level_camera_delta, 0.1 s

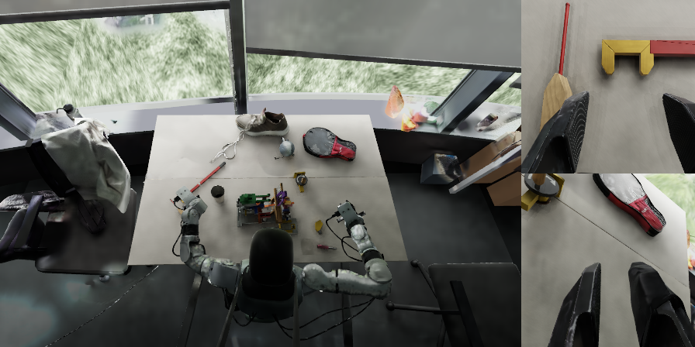R 357 996 378, -10 43 90, 81 -49 32, 20. L -292 1124 434, -42 81 42, 70 -1 71, 53. Camera 1154, 2 89 46, 100 -2 0

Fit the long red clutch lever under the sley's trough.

R500500500500500500499 L490496508502498502501
